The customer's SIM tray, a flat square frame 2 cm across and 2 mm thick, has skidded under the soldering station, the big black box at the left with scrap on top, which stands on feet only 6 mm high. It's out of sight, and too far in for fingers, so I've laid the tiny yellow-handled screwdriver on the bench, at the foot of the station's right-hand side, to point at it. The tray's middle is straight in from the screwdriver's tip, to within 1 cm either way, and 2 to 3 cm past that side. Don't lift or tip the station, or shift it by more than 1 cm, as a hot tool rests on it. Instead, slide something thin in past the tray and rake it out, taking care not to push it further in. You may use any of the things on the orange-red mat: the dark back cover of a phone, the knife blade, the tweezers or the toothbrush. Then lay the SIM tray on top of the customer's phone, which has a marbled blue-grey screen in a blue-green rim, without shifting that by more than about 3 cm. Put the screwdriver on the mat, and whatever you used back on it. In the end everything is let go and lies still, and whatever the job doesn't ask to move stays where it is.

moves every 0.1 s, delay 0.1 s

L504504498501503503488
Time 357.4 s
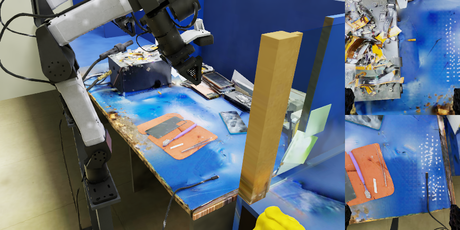C530 R511579436545587520539501408094 L453580563542588520545499410094

L509508496502507506488
L520519492504516513482
L528527489507523519488
L536536486510532526483
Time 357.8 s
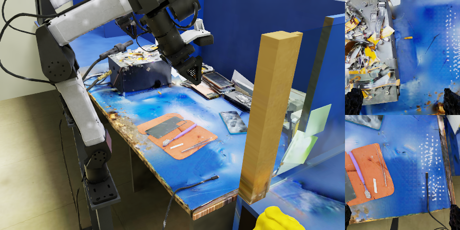C530 R511579436545587520539501408094 L458585561538591516536501407074

L540539485513537530489
L537543489515541533487
L531546493515543535492
L520551504515544536489
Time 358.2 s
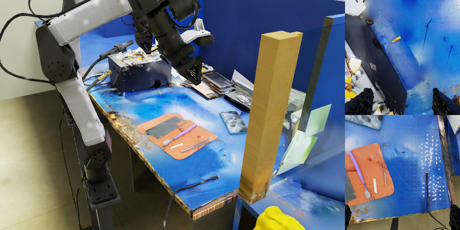C530 R511579436545587520539501408094 L475599555517597514496515401055

L513554511515545537493
L505557520515546538490
L503559526515547538493
L504553527514544534500
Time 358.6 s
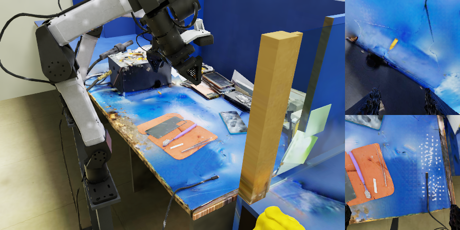C530 R511579436545587520539501408094 L483620557490597524450516415042

L504549527513541531500
L502537521510533525500
L500526516508526520500
L498512511506517514500
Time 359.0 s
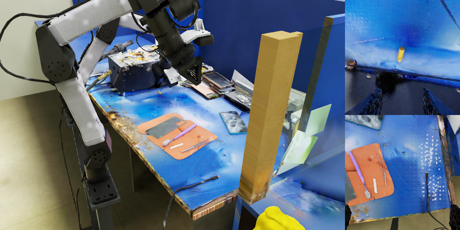C530 R511579436545587520539501408094 L485636564478590538421506439041

L496505506504511511500
L494502503503507509500
L493503501502505508500
L493503501502504508500
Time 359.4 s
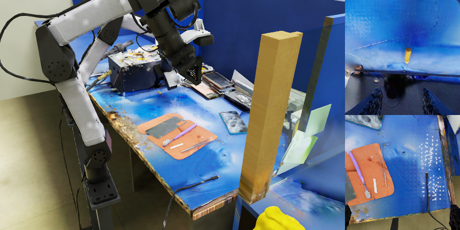C530 R511579436545587520539501408094 L486637566478587543416505446041

L493503500502504508500
L493502500502503507500
L493500499501502505500
L493498500500501504500
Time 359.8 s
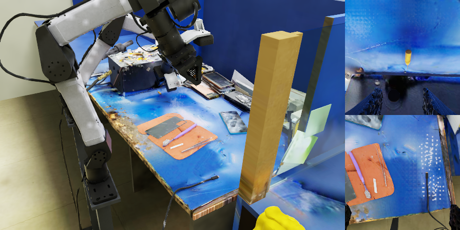C530 R511579436545587520539501408094 L486638566476586545414503449041

L493498500500500503500
L494498499
L495498499
L497499499
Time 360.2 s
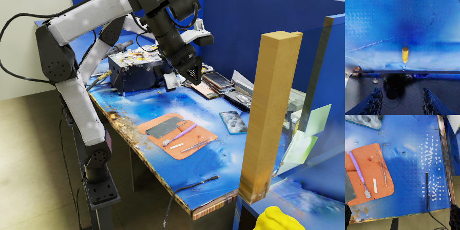C530 R511579436545587520539501408094 L485638566474585546413501450041

L498499500
hold
hold
hold
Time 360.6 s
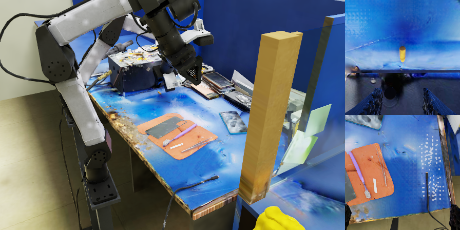C530 R511579436545587520539501408094 L485638566474585546413500450041

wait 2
L500503502
L499506503
L497515508
L499522512
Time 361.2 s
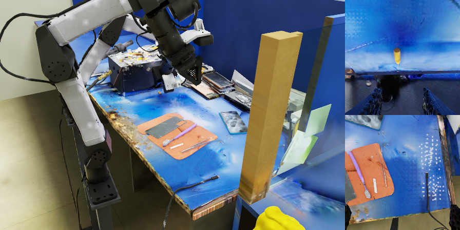C530 R511579436545587520539501408094 L483640565471584545413497450041

L503525514501501496500
L507523517501500494500
L511519515501500493500
L512517512501500493500
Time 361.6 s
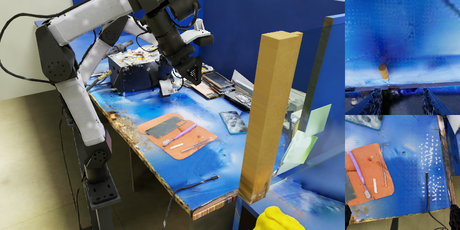C530 R511579436545587520539501408094 L480646567469584544413495450041

L512516509501501494500
L511515507501501495500
L510513507501500496500
L509512507501500496500
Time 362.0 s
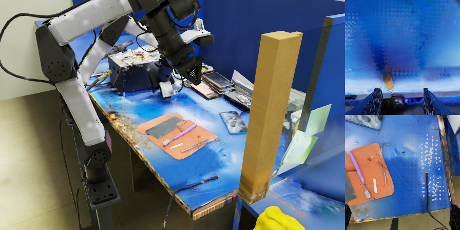C530 R511579436545587520539501408094 L480649568472585545413497451041

L508511507501500497500
L507511507
L507510507
L507509507
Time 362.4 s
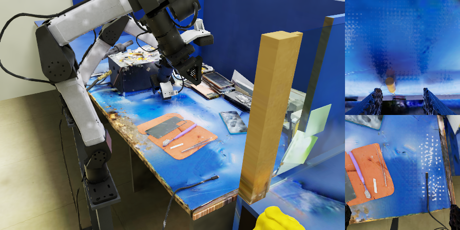C530 R511579436545587520539501408094 L481649568472585545413498451041

L507509507
L507509507
L506508506
L505504504
L504503502
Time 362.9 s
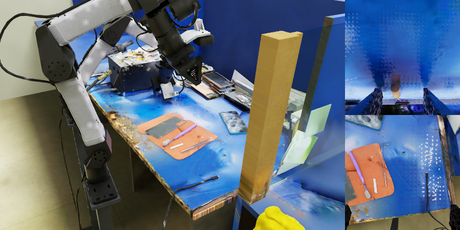C530 R511579436545587520539501408094 L482651569473585546413499451040

L503503500
L502503499
L502503499
L501503499
L501503499
L501503499
L501503499
L501503499
L501502499
L501502499
L501502499
L501502499
L500502499
L500502498
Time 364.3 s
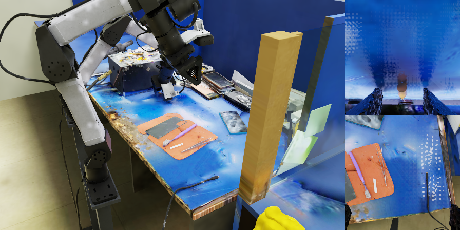C530 R511579436545587520539501408094 L482651570474584547413500451040

L500502498
L500502498499500500465
L500502498499500500465
L499501498499500500479
L500501498499500500494
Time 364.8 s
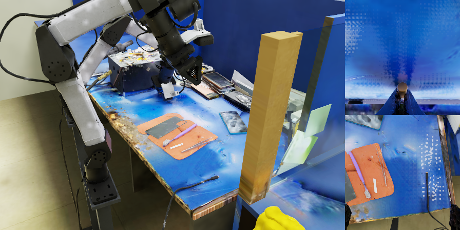C530 R511579436545587520539501408094 L482651570474584547413500451006

L500499497499500500495
L500498496499500500495
L500487489
L499476483
L498465465499508500495
L496456450500515500495
L493454429501528501495
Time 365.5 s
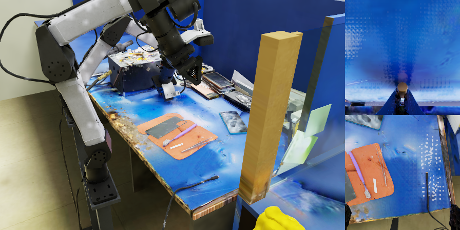C530 R511579436545587520539501408094 L484651566476586545412500453006

L490452420502537500495
L490454419503544498495
L495459421503546496495
L499464423503547495495
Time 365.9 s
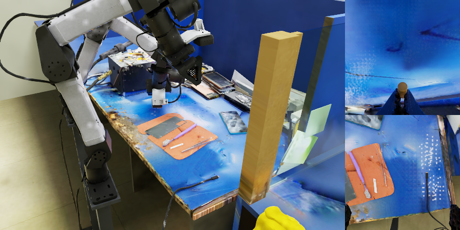C530 R511579436545587520539501408094 L481645539491586549401495490006

L501466424503548494495
L501468428502546494495
L502469432502544493495
L503477449502534493495
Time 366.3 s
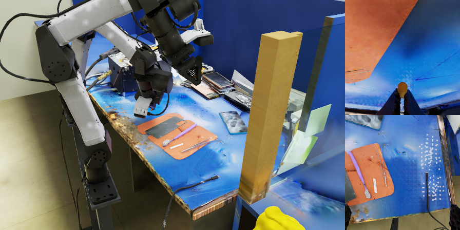C530 R511579436545587520539501408094 L481643512516587546408496539006

L502487463502525493495
L502496482502514493495
L502501491502508493495
L503502497502504493495
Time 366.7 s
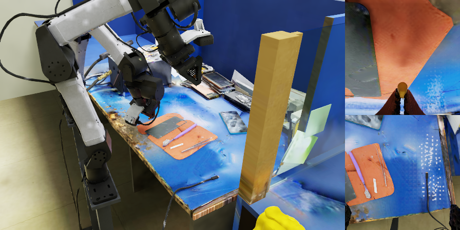C530 R511579436545587520539501408094 L481645499527588540420497560006

L503503498502503494495
L502502500503502495495
L502501501503502495495
L501497502503502495495
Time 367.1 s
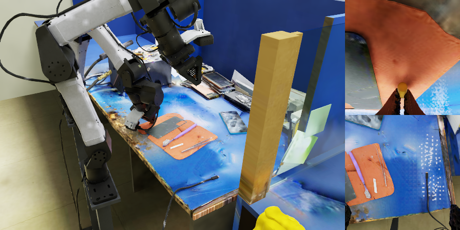C530 R511579436545587520539501408094 L481650499529587539421499562006

L500496503503502496495
L500496503503501497495
L499496501502501497495
L499496501501501497495
